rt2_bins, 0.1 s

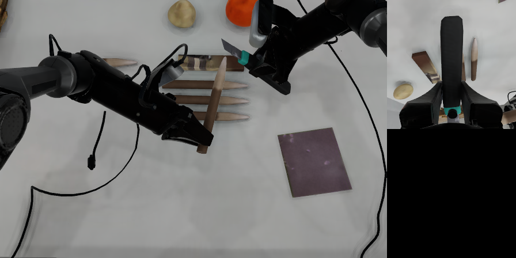R 449 -82 113, 0 57 -82, -98 16 12, 26. L 282 20 143, -24 -82 -52, 23 47 -85, 17. Camera -12 14 861, 40 3 -92, 3 -100 -1

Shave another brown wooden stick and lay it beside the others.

0 125 126 127 125 130 126 255 129 129 127 131 125 126 255
